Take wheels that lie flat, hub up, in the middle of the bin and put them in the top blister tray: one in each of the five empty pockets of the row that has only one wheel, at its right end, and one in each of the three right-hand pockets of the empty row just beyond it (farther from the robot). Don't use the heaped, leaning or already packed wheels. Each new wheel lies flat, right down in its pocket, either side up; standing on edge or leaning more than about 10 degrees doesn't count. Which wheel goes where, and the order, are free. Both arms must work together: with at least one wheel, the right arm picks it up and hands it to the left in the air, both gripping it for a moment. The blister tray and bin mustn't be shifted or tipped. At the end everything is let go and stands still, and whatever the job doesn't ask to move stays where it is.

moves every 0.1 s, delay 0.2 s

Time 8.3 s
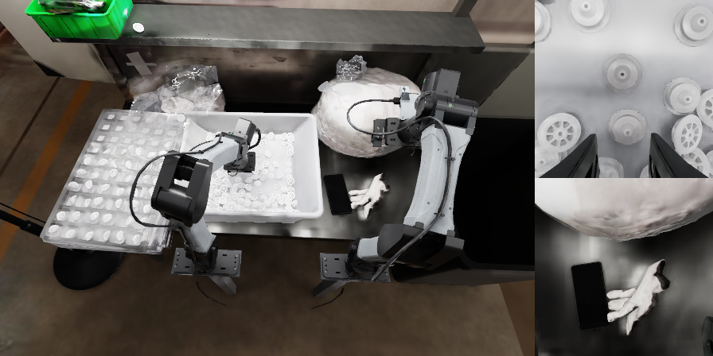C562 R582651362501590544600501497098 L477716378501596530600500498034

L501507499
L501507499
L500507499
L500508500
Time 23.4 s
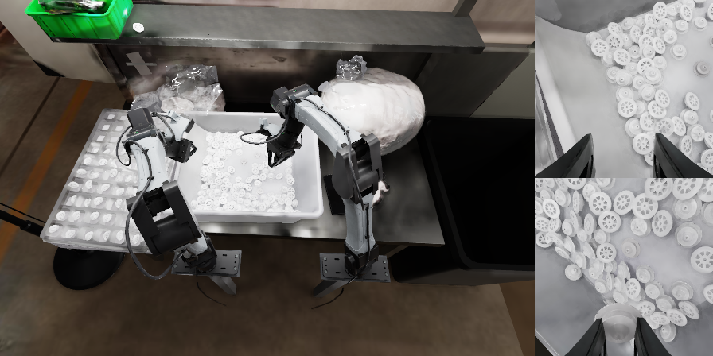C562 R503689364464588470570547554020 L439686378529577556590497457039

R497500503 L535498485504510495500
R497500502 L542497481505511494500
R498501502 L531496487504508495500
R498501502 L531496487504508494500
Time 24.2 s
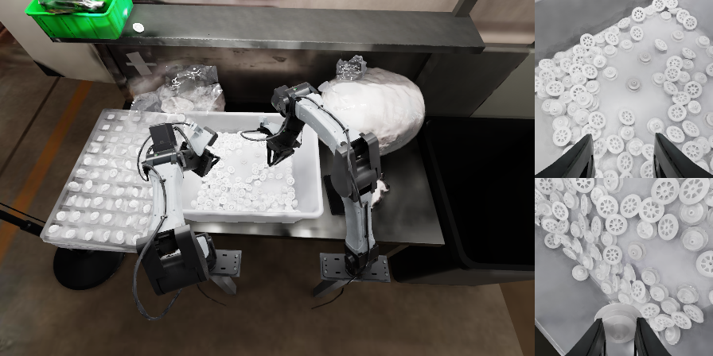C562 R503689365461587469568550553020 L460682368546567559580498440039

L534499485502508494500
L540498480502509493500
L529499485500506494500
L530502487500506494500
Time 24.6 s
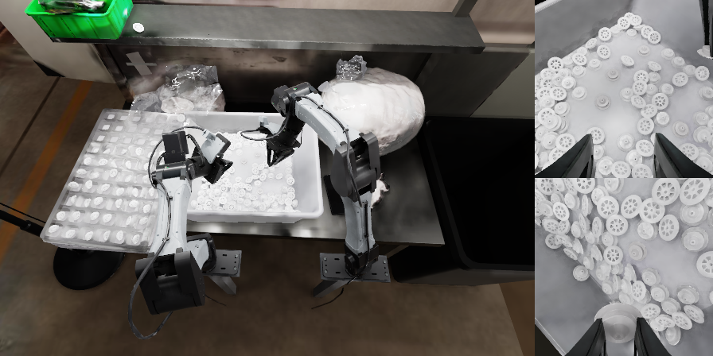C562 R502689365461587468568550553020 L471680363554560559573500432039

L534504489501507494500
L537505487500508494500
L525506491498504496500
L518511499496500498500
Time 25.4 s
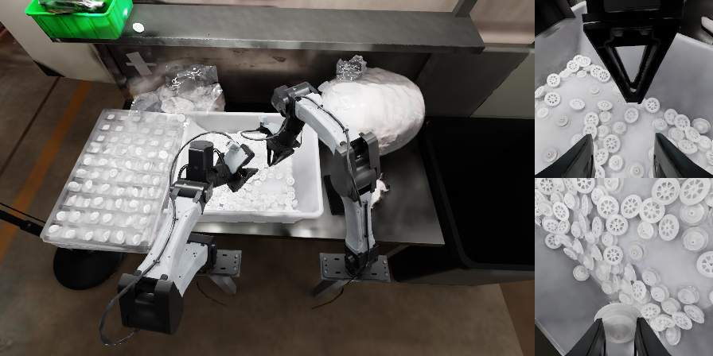C562 R502689365461587468568550553020 L490679358569547555561502421039

L507514506495497501500
L506514505495497501500
L506512505496498501500
L506513505496498502500
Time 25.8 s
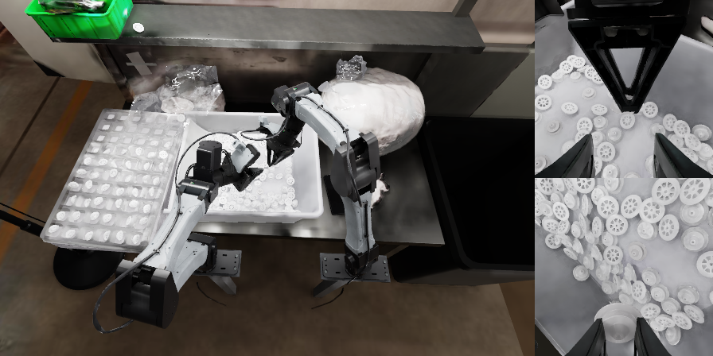C562 R502689365461587468568550553020 L494682360569548554561501421039

L505512505496498502500
L503511504496498502500
L501509504497498502500
L500509503497498502500
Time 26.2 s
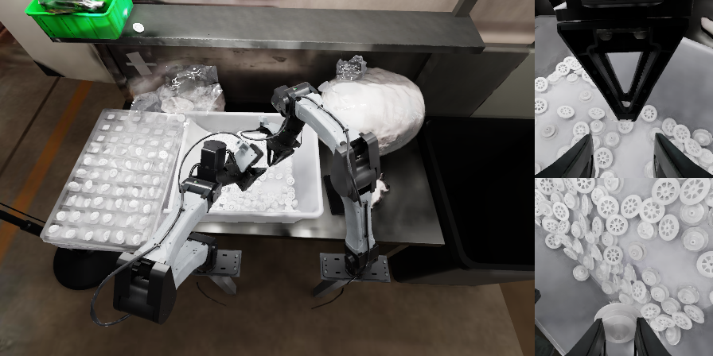C562 R502689365461587468568550553020 L496683361570548553561500421039

L500508502497498502500
L500508502497498502500
L501508502497499501500
L500507502
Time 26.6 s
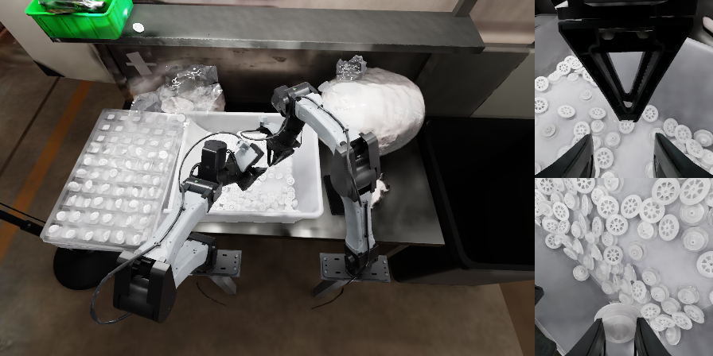C562 R502689365461587468568550553020 L496683361569549554561500421039

L500504501
hold
hold
hold
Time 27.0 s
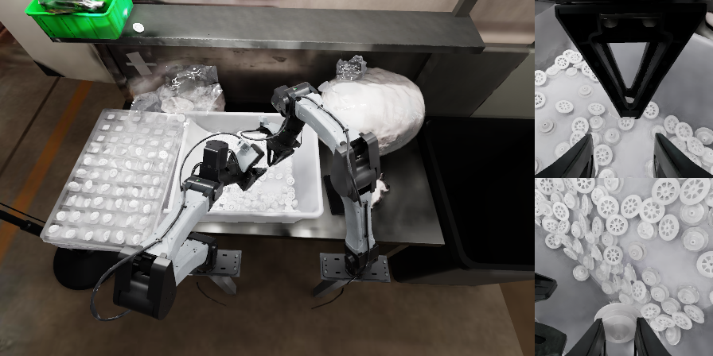C562 R502689365461587468568550553020 L496685361568550553562499421039

L504502502
L508504504
L511508506
L511510506
L508509505
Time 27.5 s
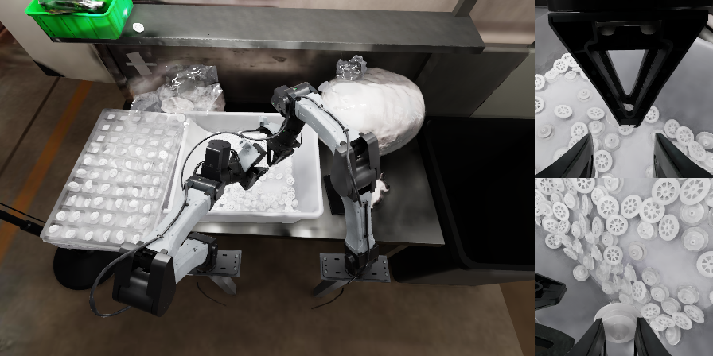C562 R502689365461587468568550553020 L498685362569550553561499421039

L505507505
L504506505
L505506505
L503504503
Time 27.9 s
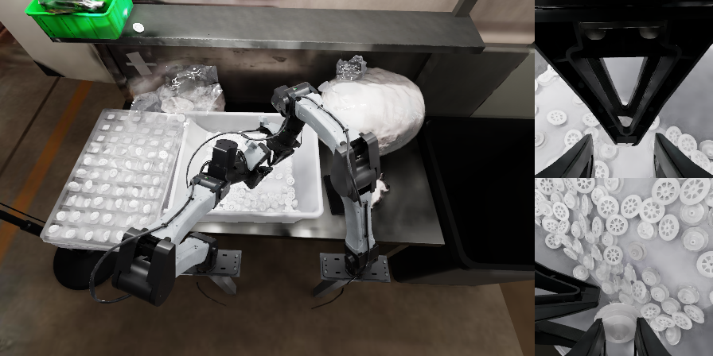C562 R502689365461587468568550553020 L501688364569550553561499421039

L503504503
L504504504
L504504504
L502503502
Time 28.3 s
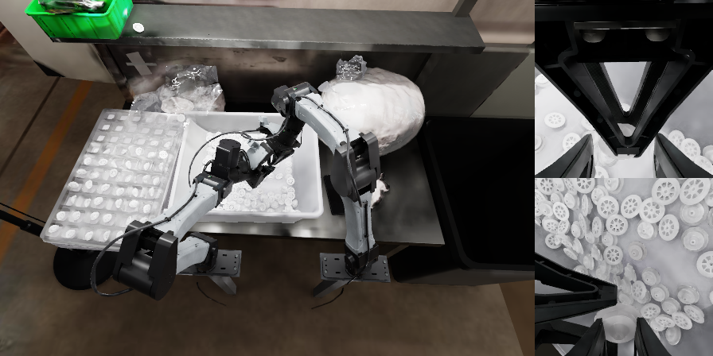C562 R502689365461587468568550553020 L502689366569550553561499421039

hold
hold
hold
L500500501500499500495
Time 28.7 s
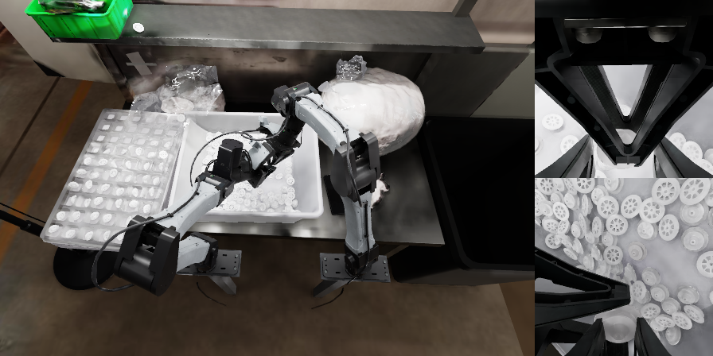C562 R502689365461587468568550553020 L503690366568551553562498421039

L500500501500499500495
L500500500500500500495
L500501500500500501495
L500501500500500501495
L500500500500500500495
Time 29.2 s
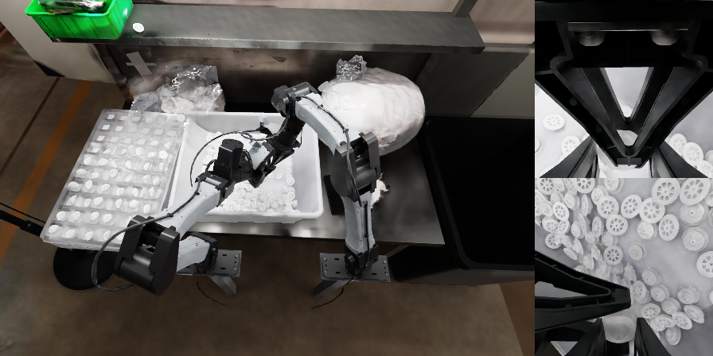C562 R502689365461587468568550553020 L503690366568550553562499422032

L499500500500500500495
L499500501500500500495
L499500501500500500495
L499500501500500500508
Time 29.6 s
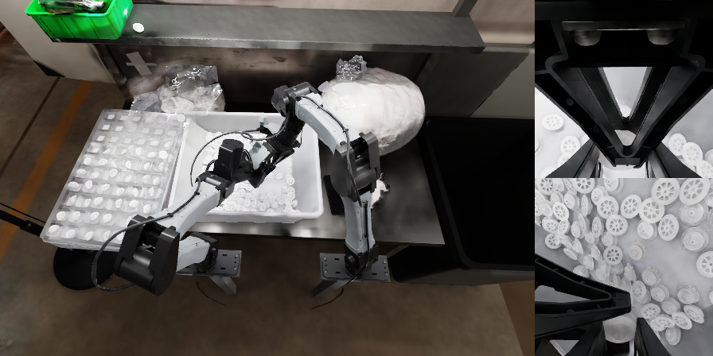C562 R502689365461587468569550553020 L503690366568551553562499422029

hold
hold
hold
R500499500500500500514
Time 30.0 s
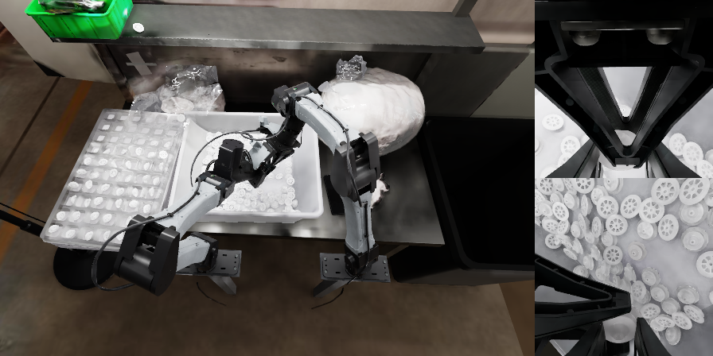C562 R502689365461587468569550553020 L503690366568551553562499421029

R500499500500500500514
R500500499500500500509
L500499500500500500508
hold
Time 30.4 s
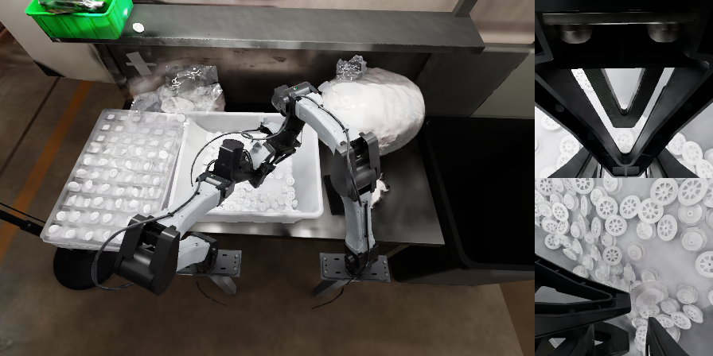C562 R503689365461587468569550553033 L503690366568551552562499421028

hold
R503493501 L500499500501500500508
R506487504
R513479506501501499500 L493496496
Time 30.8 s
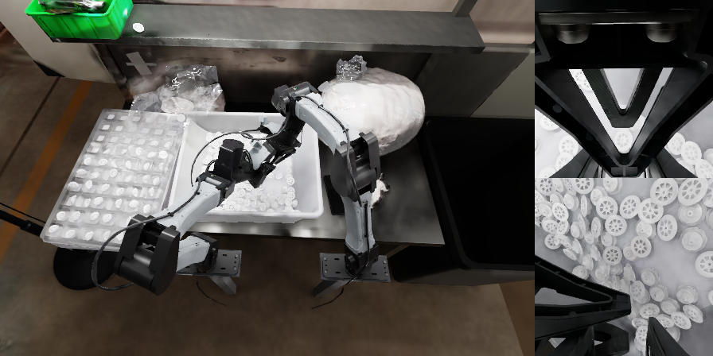C562 R503689365461587468569550553033 L504690366569551552561498421026

R517478509503503499500 L487493492501499500508
R527480508507506497500 L475489492501497500500
R536481504509508495500 L467489493502497500500
R541477499511510494500 L465491494502497500508
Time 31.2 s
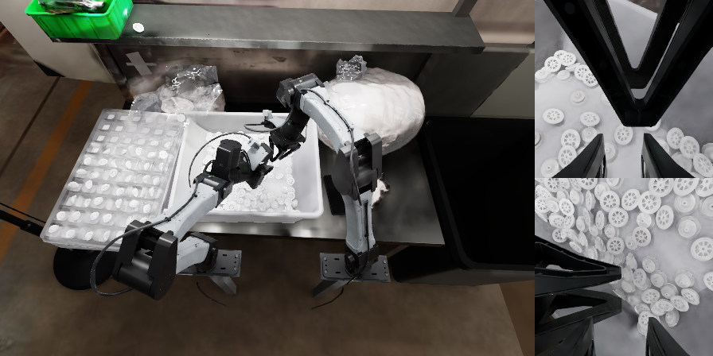C562 R506683366461587468570550550033 L501689365567552553563498422024

R543474495512511494500 L466493499502498499500
R543477495512512493500 L466496505502498499500
R543482494511513493500 L465497509502498499508
R534488496508511493500 L477495506503500499500
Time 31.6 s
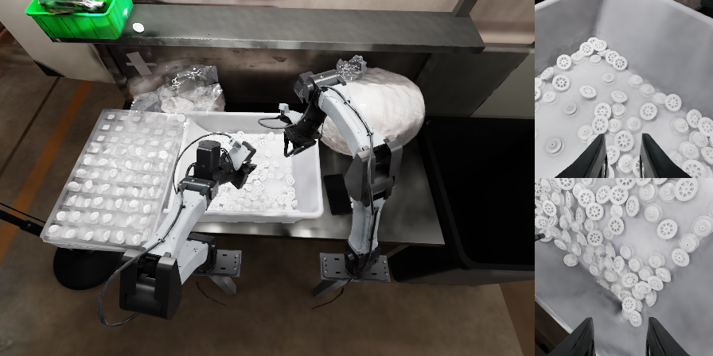C562 R518677366462590480577543548033 L487687365561552559570498429023

R534488495508511493500 L478492508504500498500
R536487495508512493500 L473490511504499498508
R542485494510513492500 L466491515503497499500
R534486495509511494500 L477488512505499499500
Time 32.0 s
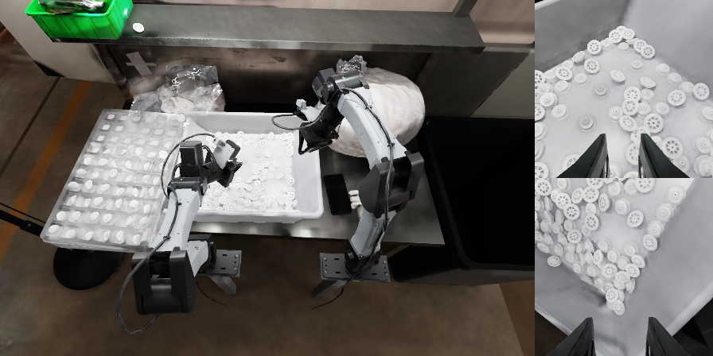C562 R528672366465593492583535543033 L475689367557553563576497435021

R534487495509511493500 L477487513506499499508
R537488495508512493500 L472488514505498499500
R542487494509514492500 L464488518505496499500
R534488495508511493500 L475488513505499500508
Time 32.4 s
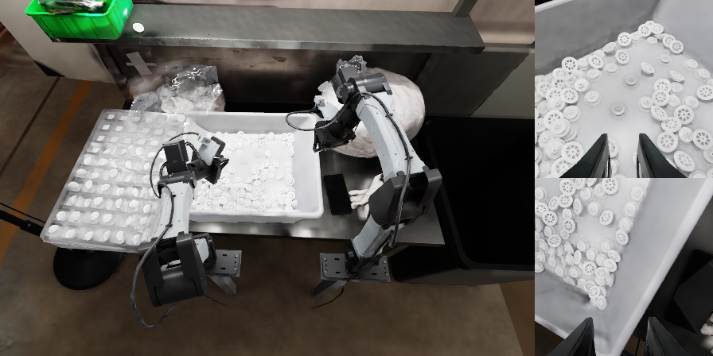C562 R539668365469595504589528536033 L464689371552553568581497441019

R534488494509511493500 L475489513505499500500
R536488494509512493500 L471489514505497500500
R542486493509513492500 L463490517504495500508
R533488494508510493500 L473489513504497500500
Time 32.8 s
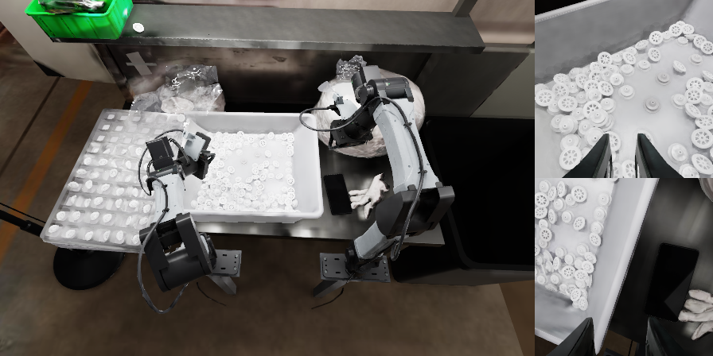C562 R549664365475596515594520528033 L453689375547552572585497447018

R533489494508510493500 L472489514505497500500
R536489494508511493500 L468489515505496500508
R542487493509512492500 L461490517505495500500
R533489493508509493500 L471489514505497500500
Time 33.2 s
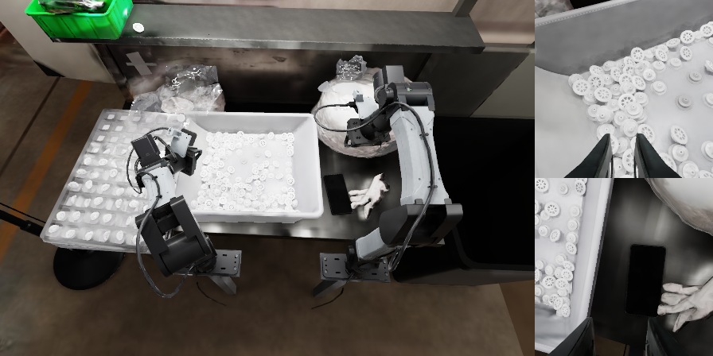C562 R560659364481595526597515518033 L442689379541552575589497454016

R530490492507508493500 L471489514505497500508
R531490493507508493500 L467490515505496500500
R536489493507510492500 L459491517505494501500
R528491493506507493500 L469491513504496501508
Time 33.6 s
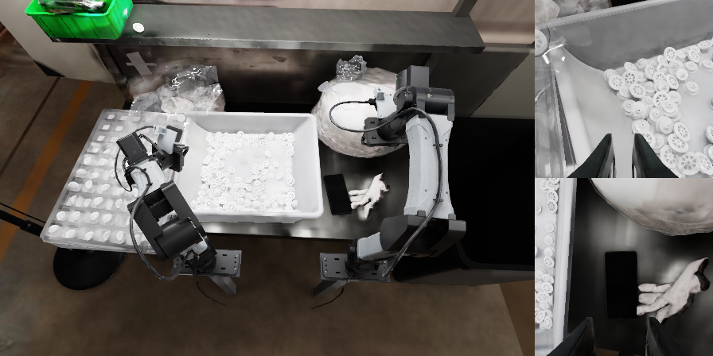C562 R570655363488593535599509508033 L431689382535552578592497461014

R521493494505505494500 L469491513504496500500
R516494495504504495500 L465491514504495501500
R516494494504504495500 L458493515504493500508
R513495495503504496500 L468493512503495500500
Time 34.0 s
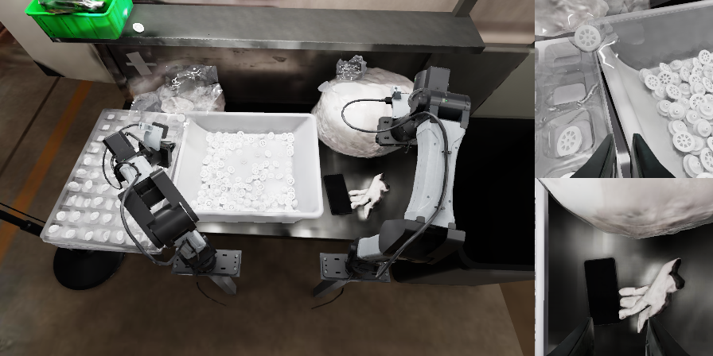C562 R578652363495591541600505500033 L419689386528551581595497469012

R509496495503503496500 L467494512503495499500
R506497496502502497500 L463494513503494500508
R505498496502501497500 L456495514503492500500
R505498496501501497500 L466494511502493499500
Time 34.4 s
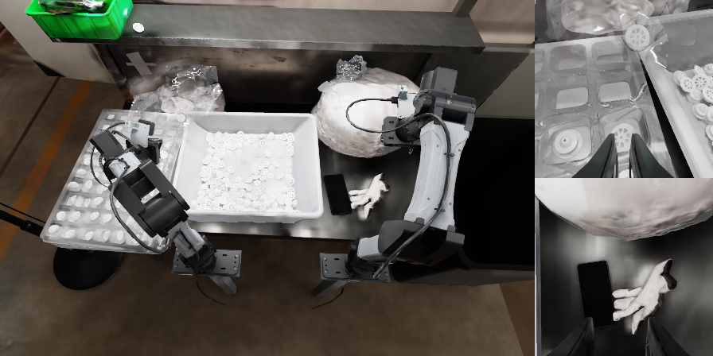C562 R581652362498590543600504498033 L408690389522550584597498475011

R504498496501501497500 L465495511502493499508
R503499496 L460495512502492500500
R503500497 L453497513502490500500
R502501499 L463497509501492500508
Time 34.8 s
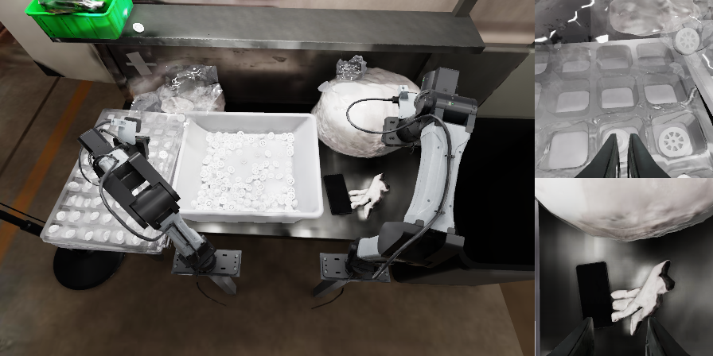C562 R581651362499590544600503498033 L396690392516549586598498483009

L463497510501492499500
L459497511501492500500
L453498513501490500508
L462499509501492500500
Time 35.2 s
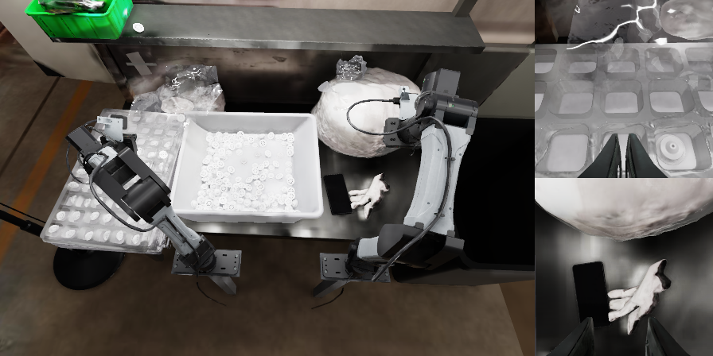C562 R582651361500590544600501497033 L384690395509549587600498491007

L462498509501492500500
L459497511502491500508
L454498512502490500500
L462499508501491499500
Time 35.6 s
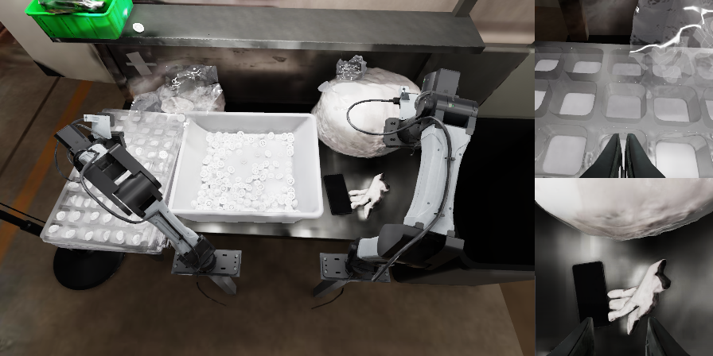C562 R582651361500590544600501497033 L373691398502549587600499499005

L466499507501492499508
L470497507501493500500
L471498506501494500500
L475499505501495500508
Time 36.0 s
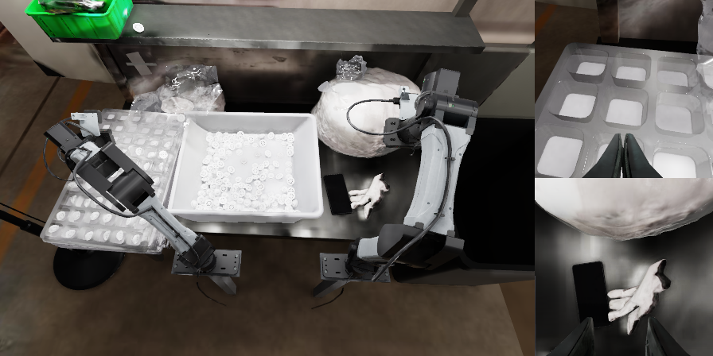C562 R582651361500590544600501497033 L362691400495548587600499507003

L478500503501495499500
L482500503500496499500
L483500503500496499508
L484499502501496499500
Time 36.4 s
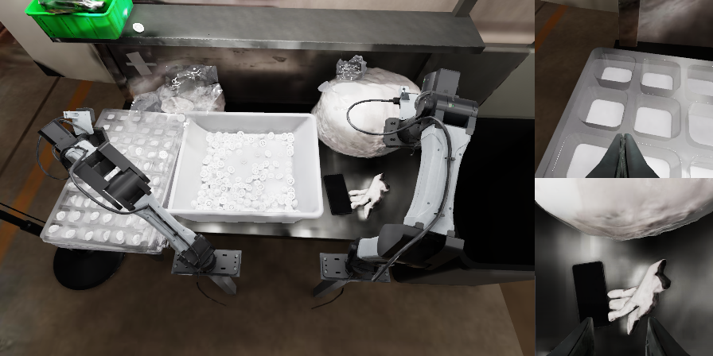C562 R582651361500590544600501497033 L356691402491548587599499511002

L485500501501497499500
L484500501500497499508
L486500502
L490500501
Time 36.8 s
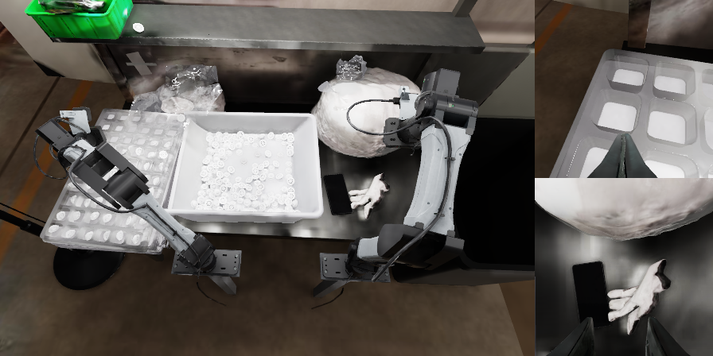C562 R582651361500590544600501497033 L352691403489548587599498514000

L493500500
L494500500
L494500500
L494500500
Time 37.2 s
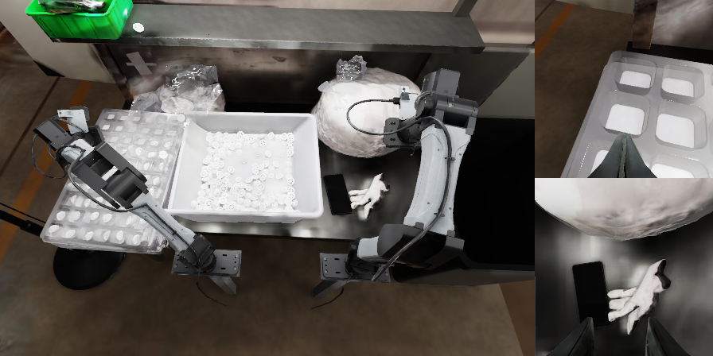C562 R582651361500590544600501497033 L351691403488548587599499515000

L495500499
L497500499
hold
hold
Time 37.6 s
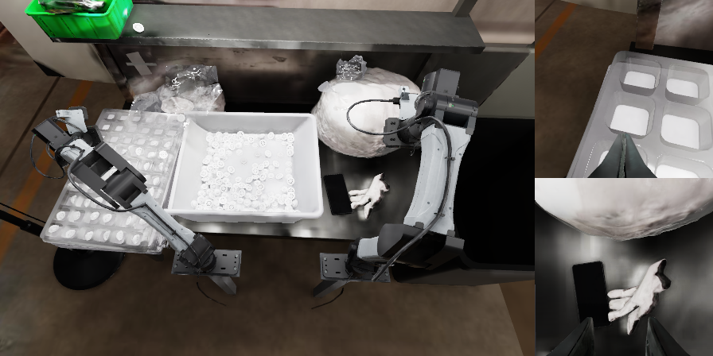C562 R582651361500590544600501497033 L350691403487548587599498516000

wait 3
R493504500
R487508500498499500500
R475514499496499500500
R468516498496500500500
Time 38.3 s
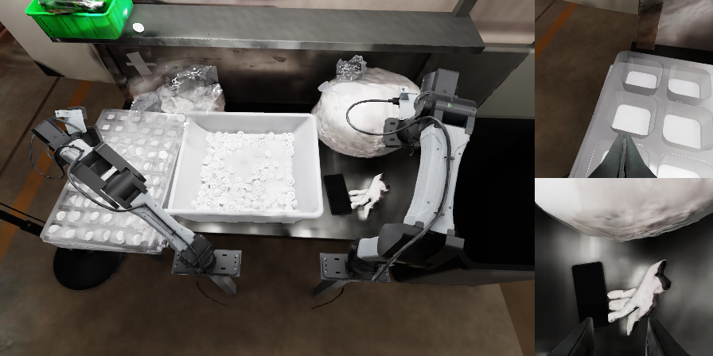C562 R581652362500590543600501498033 L349691403487548587599498516000

R469515497496502500500
R470514496496503500500
R469514497497504499500
R466516497496503500500
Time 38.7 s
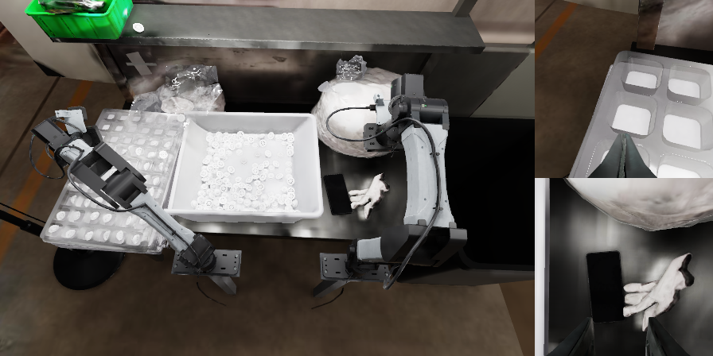C562 R570659362498593536600501503033 L349691403487548587599498516000

R477511497498504500500
R477512499497505500500
R473516500496504499500
R466521500494503500500
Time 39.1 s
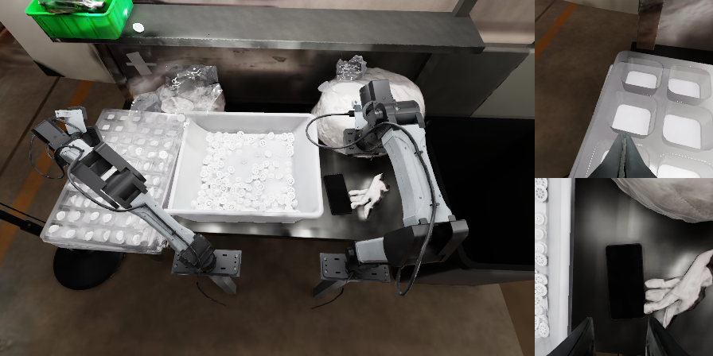C562 R560665361498595532600500505033 L349691403487548587599498516000

R477517500495504500500
R477516500496504500500
R473517500496503499500
R465521500494502499500
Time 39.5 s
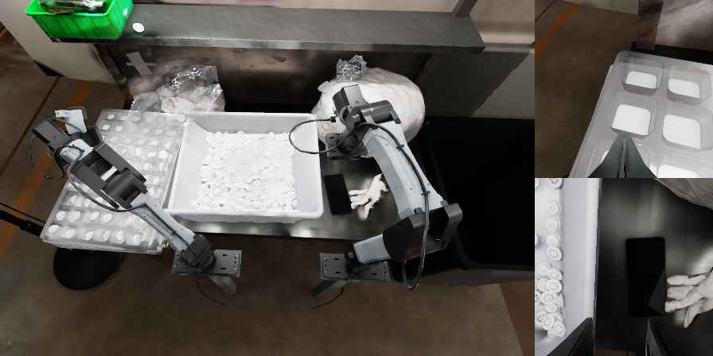C562 R550671361498596526600500506033 L349691403487548587599498516000

R475517500495503499500
R475517500495503500500
R472517500496503500500
R465521500495501500500
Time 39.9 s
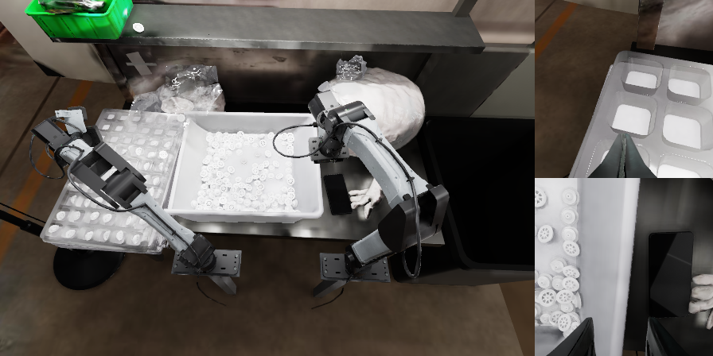C562 R540677361499598520600499508033 L349691403487548587599498516000

R474515500496502500500
R474514500496502500500
R469514501496502501500
R461517502495501501500
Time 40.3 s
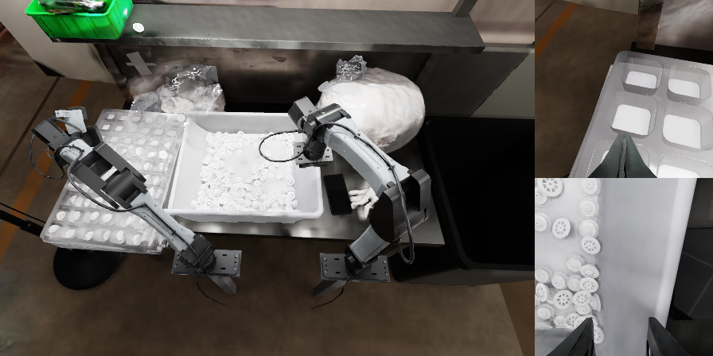C562 R530684360501599514600498509033 L349691403487548587599498516000

R469509504497502502500
R467507505498502503500
R464508505499502504500
R457514504497500504500
